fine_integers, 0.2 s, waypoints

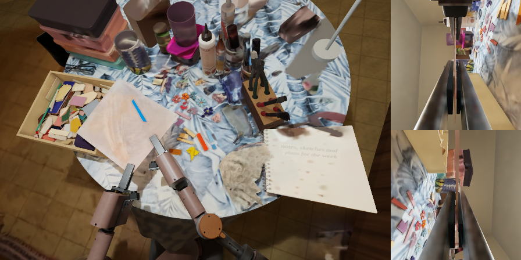R 488 17 135, 79 61 0, 1 -1 100, 2. L 394 77 136, 98 -18 -1, -1 1 -100, 2. Camera 330 -190 734, 31 13 -94, 9 -99 -11
48848,1715,13497,8295,16737,16874,201,39380,7745,13630,-11153,13559,-13334,219

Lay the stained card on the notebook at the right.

48909,1598,13535,8287,16836,16829,0,39387,7755,13610,-11208,13583,-13410,2572
